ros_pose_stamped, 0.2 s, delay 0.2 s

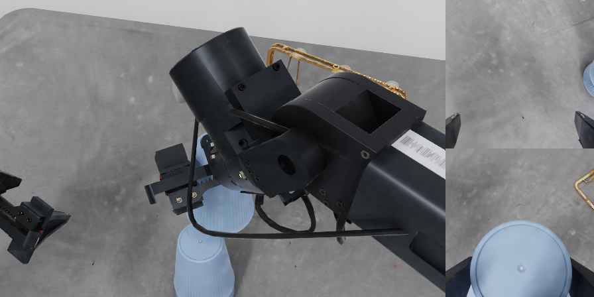R 271 -11 242, 52 34 -78, 58 -81 3, 65. L 216 197 185, 58 -26 -77, -40 -91 1, 84. Camera -27 -81 622, 64 14 -76, 22 -98 0
right_pose: {position: {x: 0.2711, y: -0.0114, z: 0.2419}, orientation: {x: -0.898, y: -0.292, z: -0.317, w: 0.087}}
right_gripper: {position: 0.0647}
left_pose: {position: {x: 0.2163, y: 0.1969, z: 0.1852}, orientation: {x: 0.921, y: -0.193, z: 0.330, w: 0.073}}
left_gripper: {position: 0.0839}

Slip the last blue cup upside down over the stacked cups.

right_pose: {position: {x: 0.2494, y: -0.0025, z: 0.2454}, orientation: {x: -0.891, y: -0.306, z: -0.322, w: 0.094}}
right_gripper: {position: 0.0484}
left_pose: {position: {x: 0.2161, y: 0.1969, z: 0.1852}, orientation: {x: 0.921, y: -0.193, z: 0.330, w: 0.073}}
left_gripper: {position: 0.0840}
